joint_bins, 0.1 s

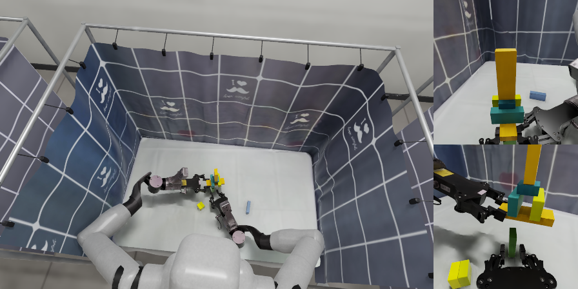R joints 48 33 -116 -96 48 -29 -54, 403 10 49, 84 51 -19, 52 -85 2, 26. L joints -35 50 61 -86 -45 -2 -41, 436 55 109, 23 -91 -34, -97 -25 0, 30. Camera 40 -15 1272, 47 3 -88, 10 -99 2

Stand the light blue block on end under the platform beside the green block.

135 136 123 123 126 135 138 97 128 128 128 128 128 128 128 0
